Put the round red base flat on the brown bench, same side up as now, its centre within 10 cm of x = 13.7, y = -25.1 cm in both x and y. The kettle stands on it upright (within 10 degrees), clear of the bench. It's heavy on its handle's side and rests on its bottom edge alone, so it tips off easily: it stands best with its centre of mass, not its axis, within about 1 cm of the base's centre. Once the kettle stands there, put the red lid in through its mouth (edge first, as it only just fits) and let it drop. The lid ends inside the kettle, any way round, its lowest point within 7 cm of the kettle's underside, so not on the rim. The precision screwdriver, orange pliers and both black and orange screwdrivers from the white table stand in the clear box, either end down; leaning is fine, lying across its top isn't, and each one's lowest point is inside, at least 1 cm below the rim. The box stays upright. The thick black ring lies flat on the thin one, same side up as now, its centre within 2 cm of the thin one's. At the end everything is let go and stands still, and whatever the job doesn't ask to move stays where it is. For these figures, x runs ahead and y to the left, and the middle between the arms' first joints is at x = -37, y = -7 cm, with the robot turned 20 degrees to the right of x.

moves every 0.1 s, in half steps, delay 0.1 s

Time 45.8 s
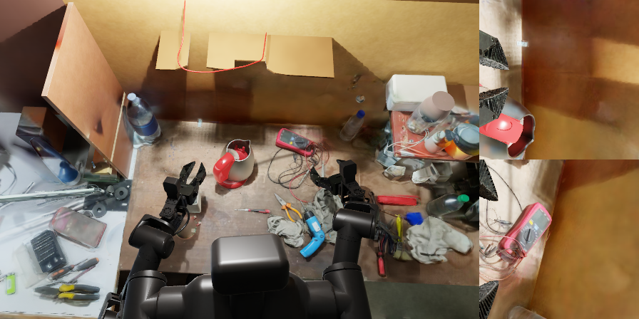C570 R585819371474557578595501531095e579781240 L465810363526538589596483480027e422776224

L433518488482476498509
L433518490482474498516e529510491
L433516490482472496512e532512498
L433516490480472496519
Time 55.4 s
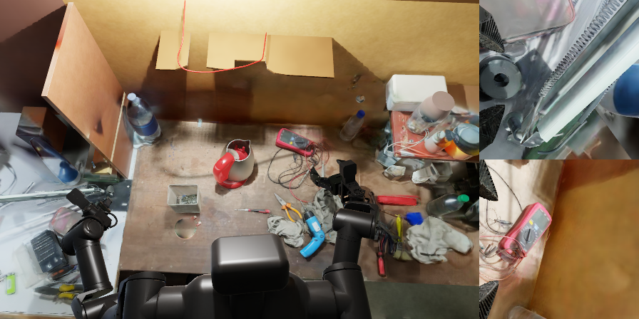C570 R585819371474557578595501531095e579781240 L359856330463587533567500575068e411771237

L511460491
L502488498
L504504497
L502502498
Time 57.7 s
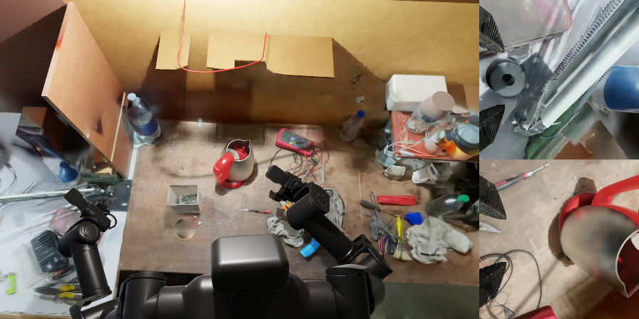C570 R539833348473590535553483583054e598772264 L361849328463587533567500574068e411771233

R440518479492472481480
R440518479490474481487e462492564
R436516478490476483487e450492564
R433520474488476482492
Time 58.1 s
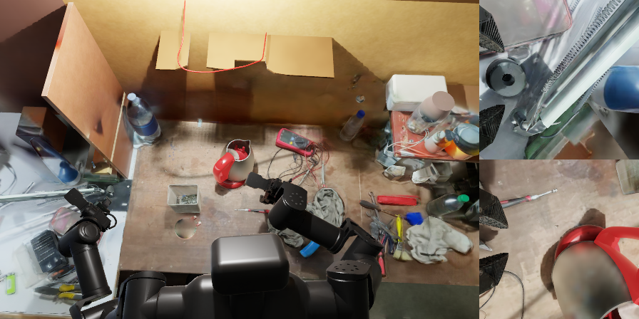C570 R528838342480595523533484593033e593769276 L361849328463587533567500574068e411771233

R436518476488478480495
R438516478488482480500
R436518476486482480500
R438520476486482480500
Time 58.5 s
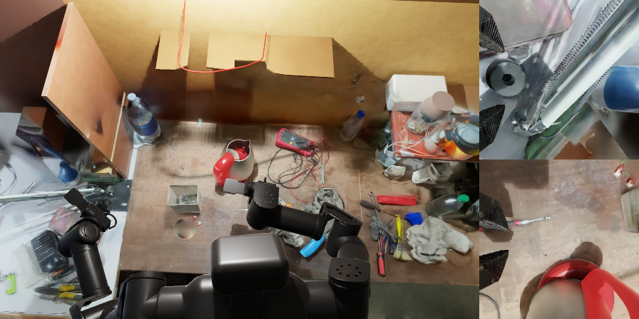C570 R516843335491599510518491598027e581766289 L361849328463587533567500574068e411771233

R461510491494490487500e439494521
R468514494495492489500e447500506
R470528482491492489500
R466526480491490491500
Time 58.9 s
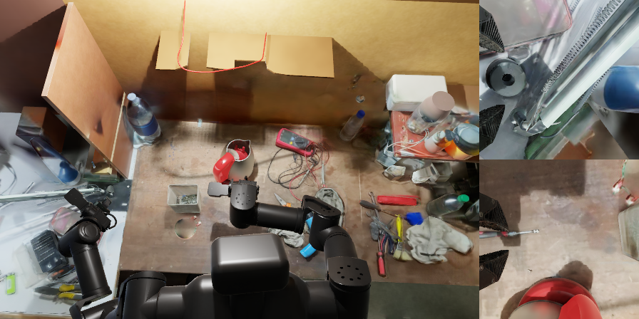C570 R508847332501600503510497599026e568765294 L361849328463587533567500574068e411771233

R479512491497494496500
R492514499
R496520500
R498522496
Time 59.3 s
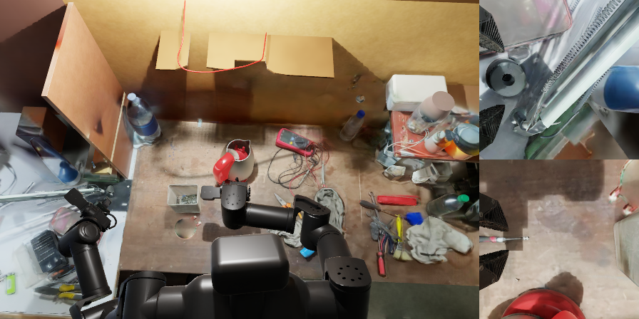C570 R505851331504600501506499600026e561764294 L361849328463587533567500574068e411771233

R497518496498500500500
R497516496
R496516498e486512482
R497516496e486512482
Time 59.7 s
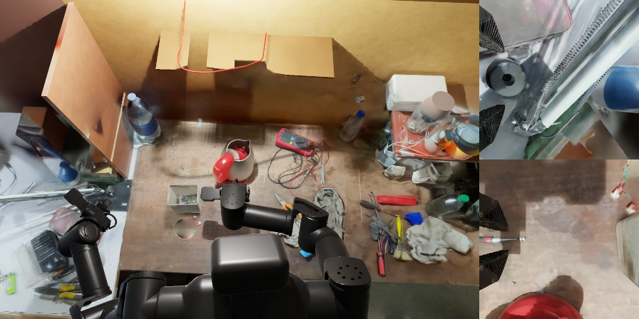C570 R505854331505600501506499600026e560766292 L361849328463587533567500574068e411771233

R497518490496500500500
R497510496
hold
hold
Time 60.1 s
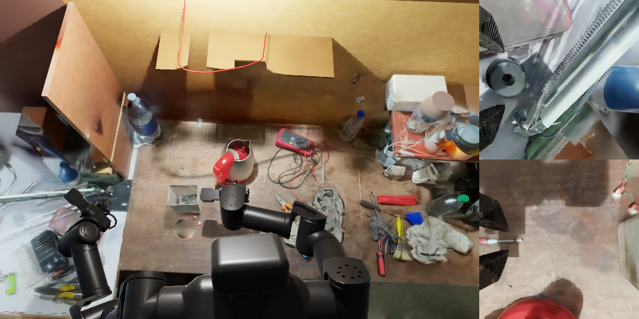C570 R505857330505600500506500600026e559767290 L361849328463587533567500574068e411771233

hold
R500506500
R502510500
R504512498500502498500
R504512498
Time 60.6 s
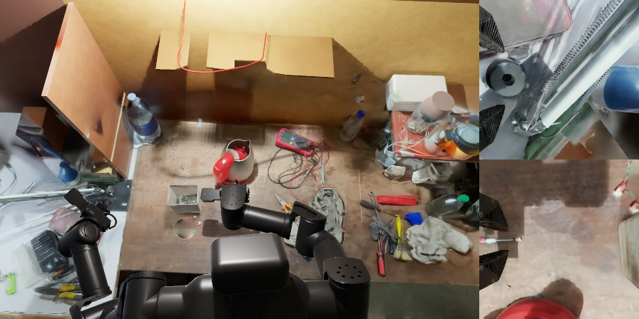C570 R505858330505600500506500600026e558767290 L361849328463587533567500574068e411771233

R500514498
R502514498
R500508496
hold
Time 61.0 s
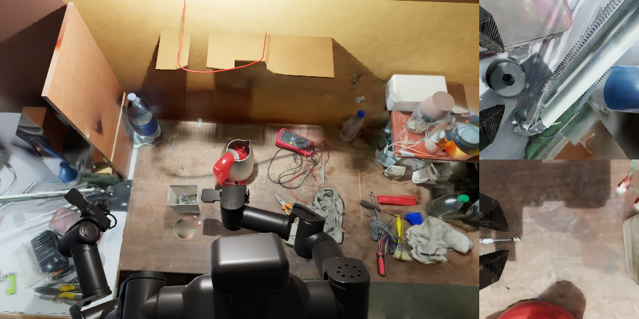C570 R505860330506600500506500600026e558768289 L361849328463587533567500574068e411771233

hold
hold
R500506502501502508474
R502510502500504514474
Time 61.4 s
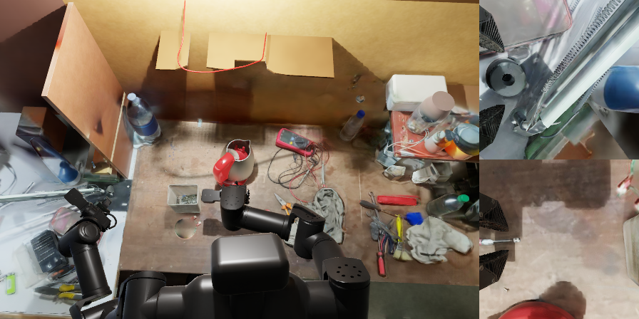C570 R505860330504600500506499600022e558768288 L361849328463587533567500574068e411771233

R510514497499504508483
R508514497
R506514499
R506516499
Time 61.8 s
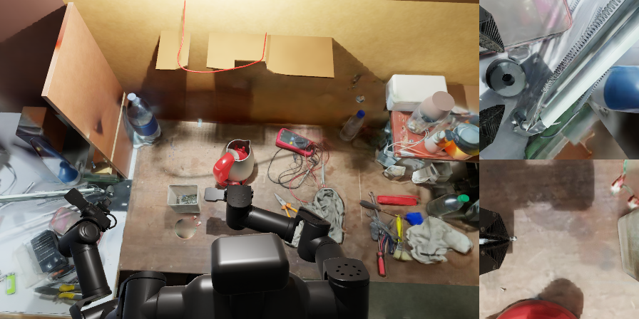C570 R504861331499600500509500600000e561770286 L361849328463587533567500574068e411771233

R500500500500500500500
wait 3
R502498498
R502496498
R504496498
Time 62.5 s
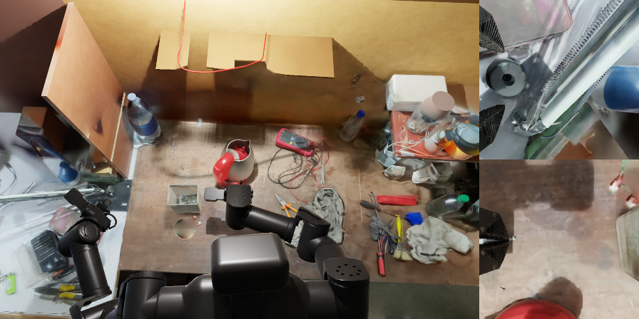C570 R504861331498600500509500600000e561770286 L361849328463587533567500574068e411771233

R504498502
R504470502
R504440502
R501424510
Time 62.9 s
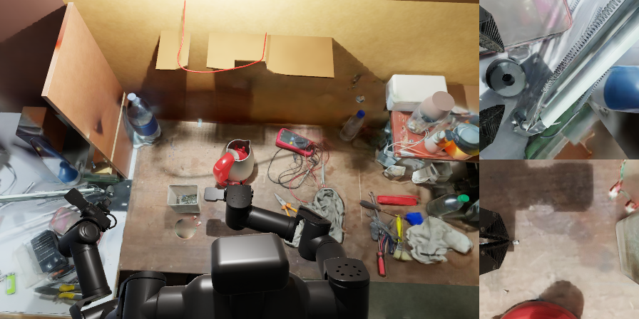C570 R504857329499600498509502600000e562769288 L361849328463587533567500574068e411771233

R503424510
R503454510
R503484510
R506500503
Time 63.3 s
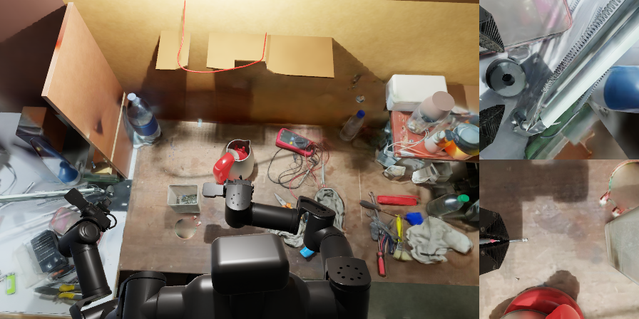C570 R504846330498600500509501600000e565765293 L361849328463587533567500574068e411771233

R504500500
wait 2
R504518500500500500514
R506532501500500500513
R507534495500500500510
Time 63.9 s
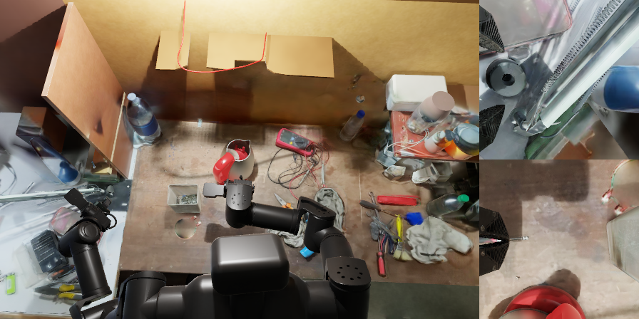C570 R505848331499600500508500600005e565766293 L361849328463587533567500574068e411771233

R501520494
R500516496498500500514
R500516498500500500514
R500516496500500500510e496512481
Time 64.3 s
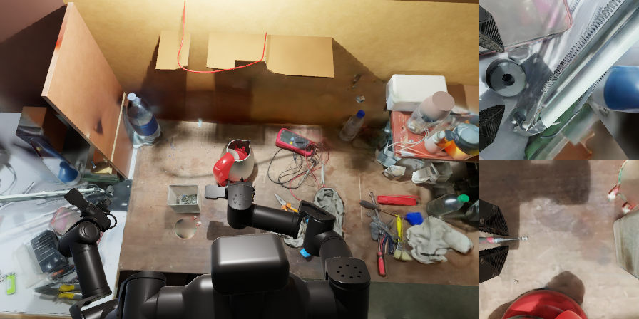C570 R506852331499600501508500600018e565768290 L361849328463587533567500574068e411771233

R498516496
R499518494
R498516496
R498514496
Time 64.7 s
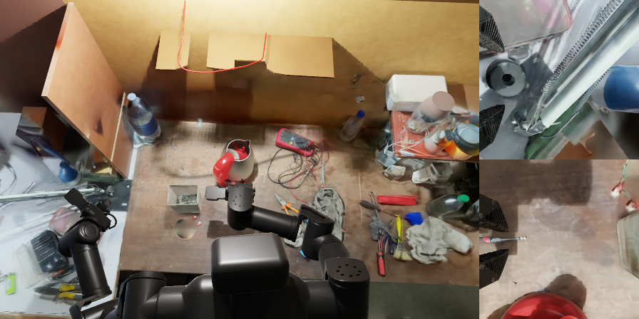C570 R506855331499600501508499600025e564769288 L361849328463587533567500574068e411771233

R498508498
hold
hold
hold
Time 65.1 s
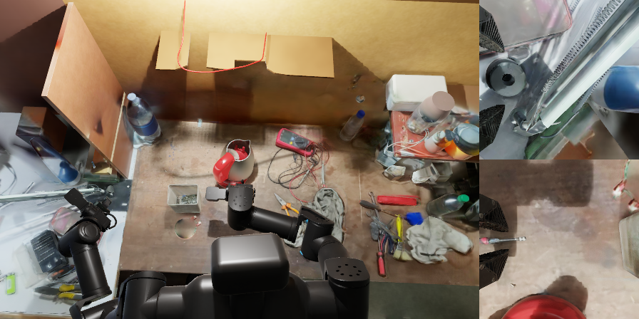C570 R506857331499600500508500600025e564770287 L361849328463587533567500574068e411771233

R498506498
R498510498500498502500
R498514498
R500514498
R500514498
